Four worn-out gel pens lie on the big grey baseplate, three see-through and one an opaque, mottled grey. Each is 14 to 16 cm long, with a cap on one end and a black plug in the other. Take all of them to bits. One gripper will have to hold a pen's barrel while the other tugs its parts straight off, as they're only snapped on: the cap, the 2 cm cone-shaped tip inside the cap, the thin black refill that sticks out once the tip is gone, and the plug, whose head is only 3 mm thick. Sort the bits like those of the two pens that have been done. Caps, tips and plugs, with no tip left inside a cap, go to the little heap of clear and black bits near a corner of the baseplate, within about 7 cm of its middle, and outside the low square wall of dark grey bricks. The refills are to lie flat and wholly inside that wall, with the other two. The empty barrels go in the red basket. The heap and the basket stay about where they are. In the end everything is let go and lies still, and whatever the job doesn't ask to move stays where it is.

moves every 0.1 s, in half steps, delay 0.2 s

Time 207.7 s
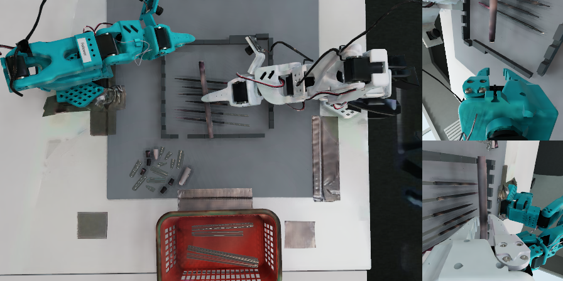C589 R488707272410543490542590511009 L483708299568571521431571484019

L516500491500506496500
L508498492
L504496494
L504494494
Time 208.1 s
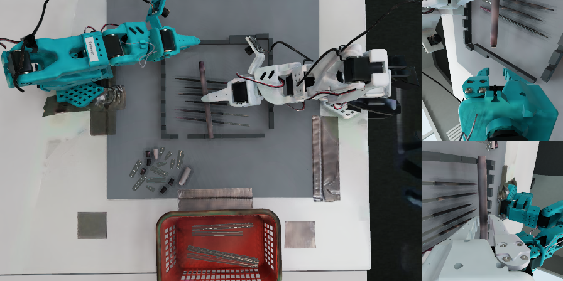C589 R488707272410543490542590511009 L485708298570569519432572486019

L504494494
L504494496
L504496496
L502498498
L502498498
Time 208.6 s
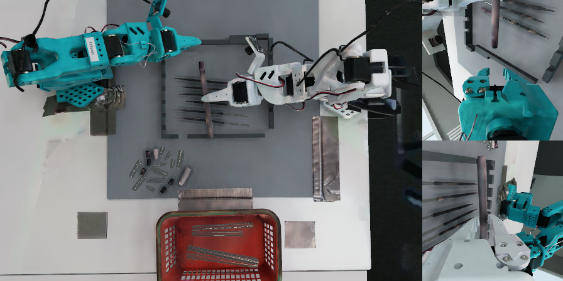C589 R488707272410543490542590511009 L485708297570569518432572487019

hold
hold
hold
hold
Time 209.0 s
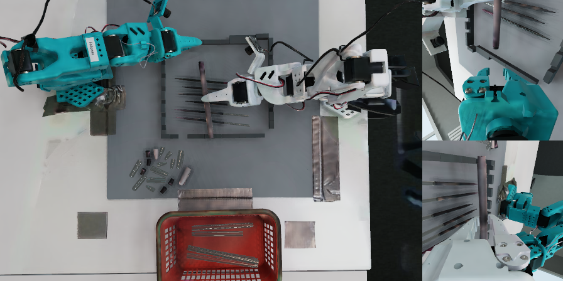C589 R488707272410543490542590511009 L486708297571569518433573487019

L506506488496504500500
L513510478494508500500
L513510476496510500500
L509508482496508500500
L508504486496504500500
L506502486496504500500
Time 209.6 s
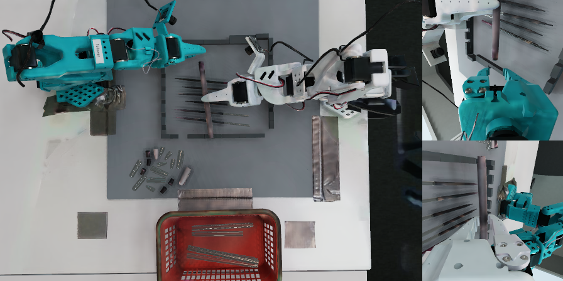C589 R488706272410543490542590511009 L488709293572569512432572488019

L506502486498506498500
L504502490
L504500496
L504496500
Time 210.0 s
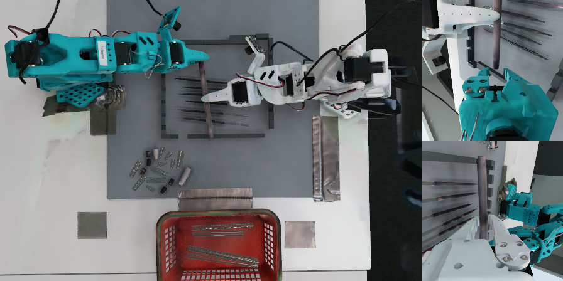C589 R488706272410543490542590511009 L489710290572569508432573488019

L504494502500500500494
L506494502500500500494
L502498500500500500483
L500502500500500502486
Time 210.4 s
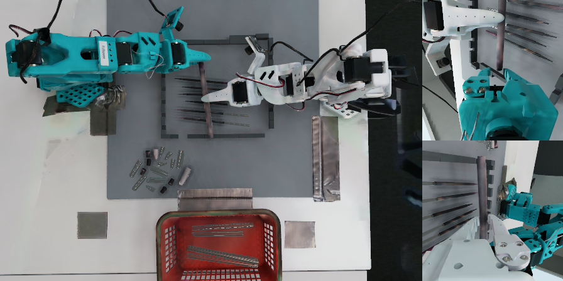C589 R488706272410543490542590511009 L490708290573568508433574489015

L500502500500500502494
L500500500500500500494
L500502500500500502494
L500502500
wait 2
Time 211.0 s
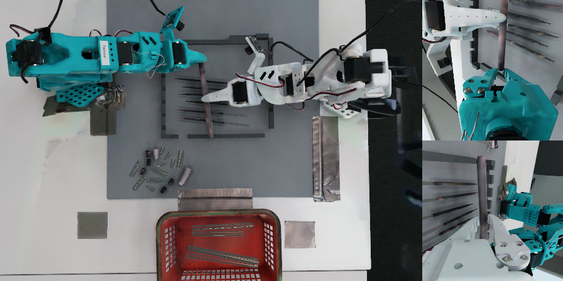C589 R488707272410543490542590511009 L491708291573568508433573489007

hold
L498500512504496500494
L493500524506494500494
L493502528508492502494
L493502532508490502494
L493502534506488502494
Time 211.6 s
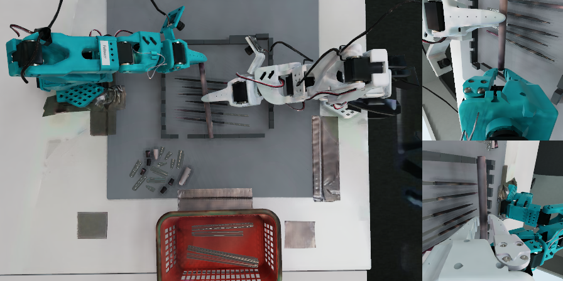C589 R488706272410543491542590511009 L491708291573568509433574491007

R500500496 L493500528504490500494
R502502494 L493502530504488502494
R502502492 L493502534506488502494
R502502494 L491502538506486502494
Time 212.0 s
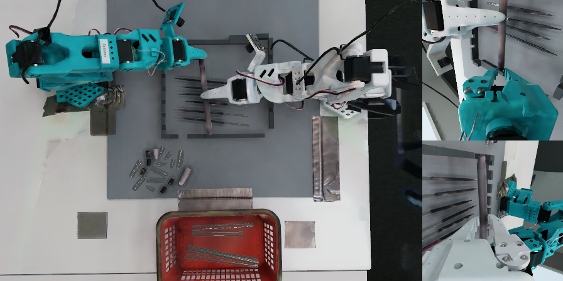C589 R487706273410543492542590510009 L491708292573568511433574492007

R502502496 L491504538506486502494
R500502512 L495502516504496502494
R500502508 L498500510
R500502506 L500498508
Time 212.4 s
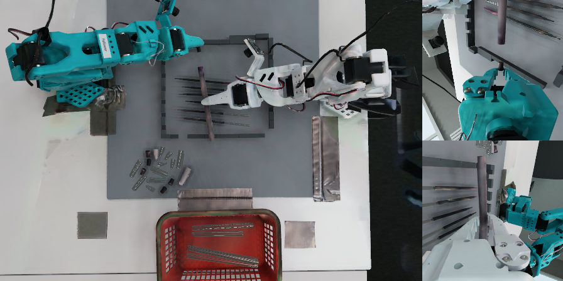C589 R488706270410543488542590512009 L489709299570569519432572488007

R500502504 L500498506
R500502504 L498500506
L498500506
hold
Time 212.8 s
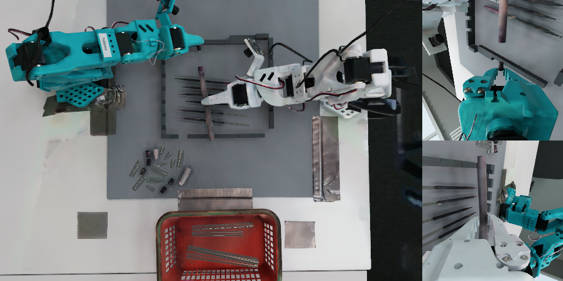C589 R488706271410543488542590512009 L489708299570569519432572488007

hold
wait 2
R505488474502486498493 L482500499500498504494
R510476448506472494493 L464500497498496510494
R510462430508464498493 L458500497496494510494
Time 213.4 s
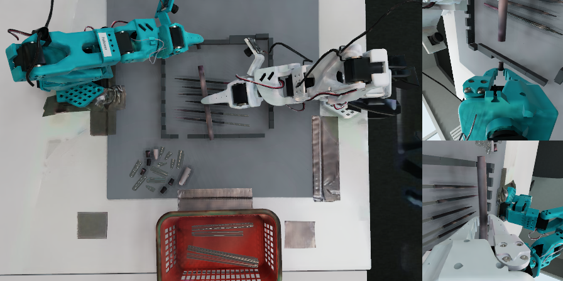C589 R488707271411545488544589512009 L488709299569570520431571488007

R511456426508462502493 L462496497496494508494
R506468452504476504493 L478498497
R506470452504476502493 L487498484494502504494
R512468438510468498493 L477502465486506510494
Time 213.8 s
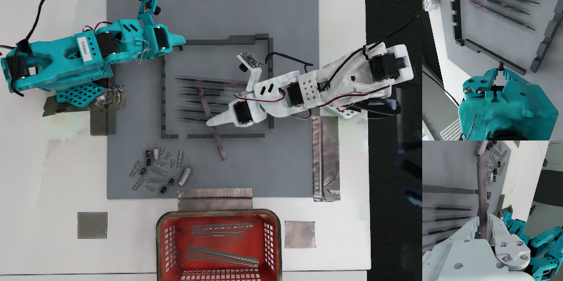C589 R490701259417548473543587525009 L480708299563575520427566484007

R508468452504476504493 L487498474490504504494
R508472454504478502493 L495500464488510504494
R512468436508468498493 L492504444480516509494
R510474448506474500493 L496500456486514506494
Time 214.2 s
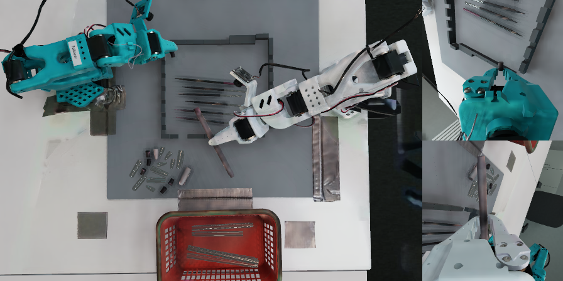C589 R492697250423552463540584536009 L477709294558581513422559481007

R512484452508476498493 L500498456488516504494
R516482437512470496493 L498498442484518507494
R514484448506476500493 L498500456488516508494
R514490448508476500493 L498502454490516512494
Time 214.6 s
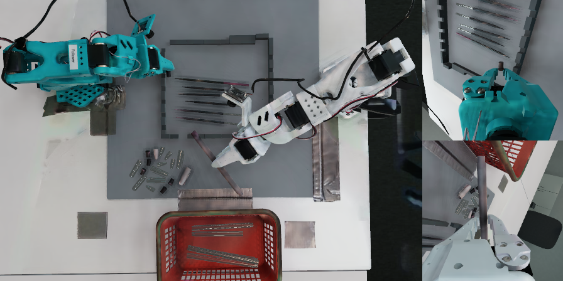C589 R494691239431555452533582547009 L476709283555583498418554483007

R516486433512470498493 L498504440485518516494
R516488445508476498493 L500502450490516512494
R516494445508476498493 L500500452492514512494
R518496433512472498493 L502500442490514514494
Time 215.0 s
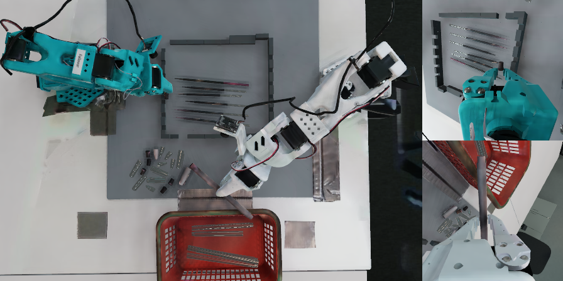C589 R496689229439558445525579555009 L475710274546588487411545489007

R518496441510474500493 L502502450492512510494
R518502443510476500493 L500502450494510512494
R520504431512474498493 L500502440491508516494
R518504447510478498493 L500502452496506510494
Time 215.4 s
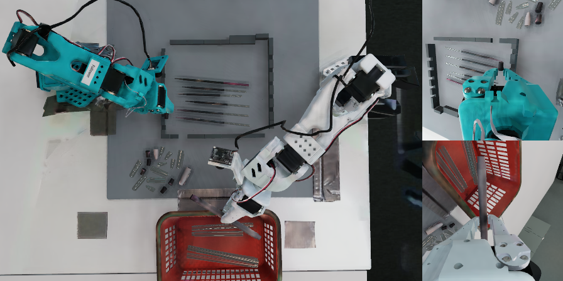C589 R497688218448561441516575564009 L476711265537591479407536492007

R516512449512480500493 L500504450496506512494
R516520439514476500493 L500504434495502516494
R516540439518476499493 L500506428497502518494
R512554448520480497493 L498508430499500518494
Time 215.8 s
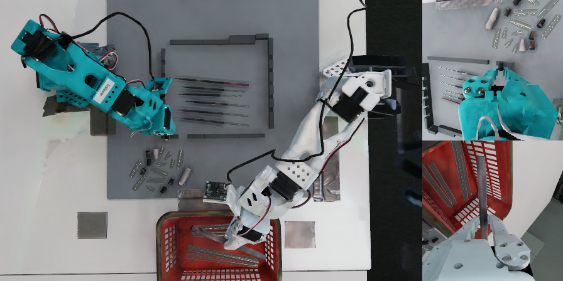C589 R499690207457567439507570571009 L476711254527593475404526493007

R509540466514486498493 L496506456502500512494
R507540480512490498493 L493512472502500508494
R503542484512492498493 L497514478502498506494
R504546486512492498493 L497512478500500506494
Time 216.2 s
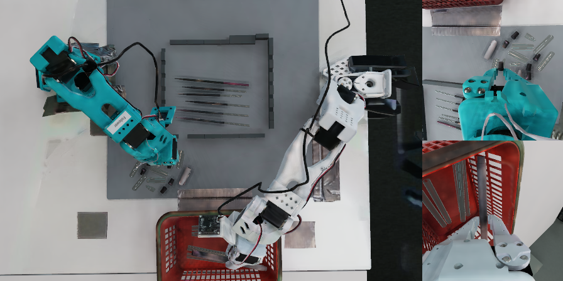C589 R499698200463573442501562578008 L477712244520595475402519492007

R506536488510492500493 L497510480
R506526488506492500493 L497508482500500502494
R506522490506494500493 L496508488
R508518490506494498493 L496508492
